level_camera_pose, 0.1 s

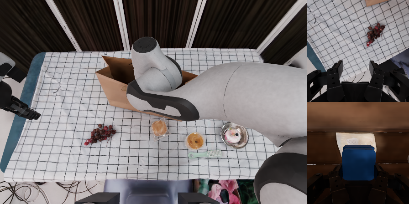R -24 700 321, 0 100 -2, 97 -1 -25, 55. L -378 473 164, -1 100 0, 87 1 -48, 51. Camera 842, 0 93 38, 100 0 0
R494675330500600498597499475055 L406618291499600500587501452051

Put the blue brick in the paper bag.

R493680331500600500597500475034
